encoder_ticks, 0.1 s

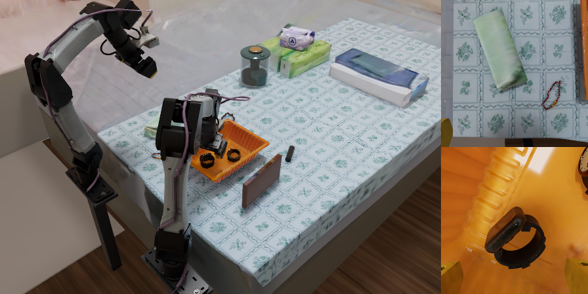R joints 36 112 84 -47 -5 8, 337 29 66, 16 21 -96, 49 -87 -11, 70. L joints 12 78 98 -83 6 10, 279 272 300, 46 0 -89, 1 -100 1, 94. Camera -325 -769 943, 52 57 -64, 74 -67 0
2455,3325,3003,1514,1995,2137,70,2186,2938,3164,1099,2113,2163,94

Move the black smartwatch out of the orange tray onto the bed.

2443,3332,2980,1570,1955,2124,70,2186,2938,3164,1099,2113,2163,94
